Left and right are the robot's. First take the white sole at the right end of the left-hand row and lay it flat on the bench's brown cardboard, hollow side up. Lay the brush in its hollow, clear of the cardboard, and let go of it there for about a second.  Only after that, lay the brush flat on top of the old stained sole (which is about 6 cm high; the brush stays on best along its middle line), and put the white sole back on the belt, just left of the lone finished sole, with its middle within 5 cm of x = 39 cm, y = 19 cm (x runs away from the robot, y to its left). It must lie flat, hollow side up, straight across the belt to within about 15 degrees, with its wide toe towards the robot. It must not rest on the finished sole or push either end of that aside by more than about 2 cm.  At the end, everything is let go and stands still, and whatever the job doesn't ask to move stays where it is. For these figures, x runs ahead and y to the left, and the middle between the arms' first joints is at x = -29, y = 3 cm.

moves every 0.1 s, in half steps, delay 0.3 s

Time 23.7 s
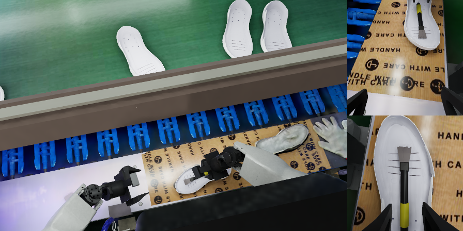C569 R529777292460590486464499593035e631693236 L470768283574562527534501406089e391677184

R495516497
R489532494
R485542493
R479542492
R480534496
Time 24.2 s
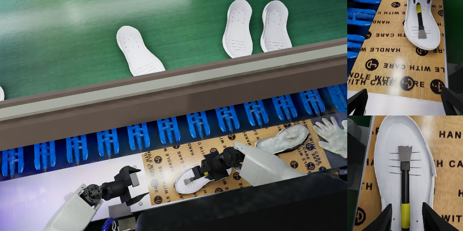C569 R529779292460591485465500594035e631694236 L470768283574562527534501406089e391677184

R484528497
R487514502
R491502506
R494496507
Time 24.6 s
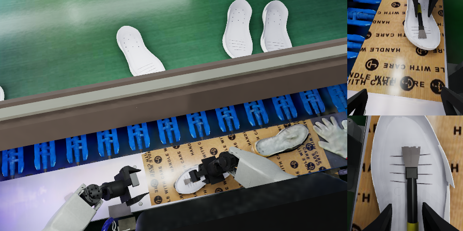C569 R527787289461591484466501594035e627696235 L470768283574562527534501406089e391677184

R495498505
R497498505
R497498505
R495498505
R495498505
R497498505
R497498505
R495498505
R495498505
R495498505
R497498505504496503464
R495498505504496503464
R497498504502498500479
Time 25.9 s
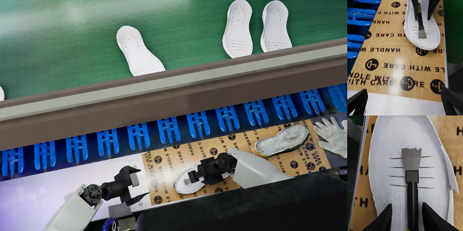C569 R526789289461591484466501594035e625697235 L470768283574562527534501406089e391677184

R498498502500498500489
R498498502500498500489
R500498502502498502489
hold
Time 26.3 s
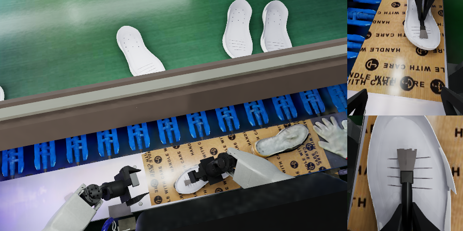C569 R526788289460591485465500594012e625697235 L470768283574562527534501406089e391677184

hold
hold
R498500502
R498500502
hold
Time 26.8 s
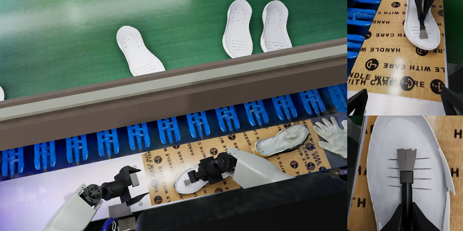C569 R526788290460590485464500593012e625697235 L470768283574562527534501406089e391677184

hold
R502478500
R506454501
R514416503
R525392509
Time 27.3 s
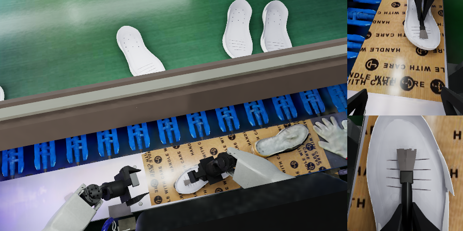C569 R525788290460590485464499593012e625697235 L470768283574562527534501406089e391677184

R566400528
R601418543
R637460558499500494490 L516502503
R649484561499496494490 L531504506
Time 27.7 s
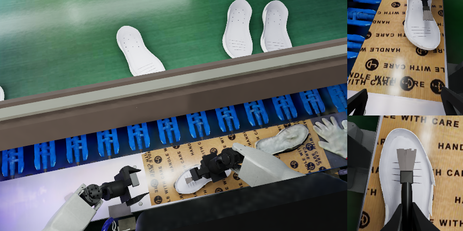C569 R527771291458590485463498593012e633692236 L470768283574562527534501406089e391677184

R645496560 L559508510
R643496558 L579510512
R645496560498498498490 L605510525503502496500
R647494562 L624512531503502495500
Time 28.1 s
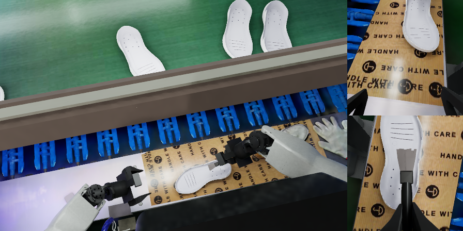C569 R551762303459590485462498593012e647680239 L474769283574562526534500406089e394680185

R646494564500498498490 L636514536503502495500
R644492564 L642512535503502495500
R638504556498498498490 L638512534
R630512553 L636512536503502496500e601558535
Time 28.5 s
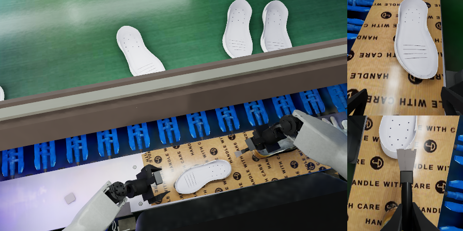C569 R574761314460590484461499592012e655670242 L490772285575561526533500405089e402688187

R592528537 L620510533e594548531
R557542520 L608510530501502496500
R521530506 L579510524
R498514498 L552510523
